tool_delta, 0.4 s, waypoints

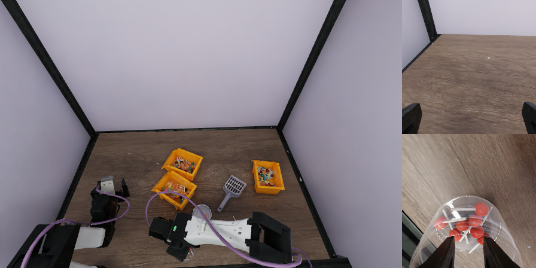R -60 824 158, -5 100 2, 45 1 89, 24. L -383 775 395, -26 23 94, 97 5 25, 87. Camera 873, 1 75 66, 100 -1 0

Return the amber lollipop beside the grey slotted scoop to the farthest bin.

R504499430501500499501 L500500500501500500501
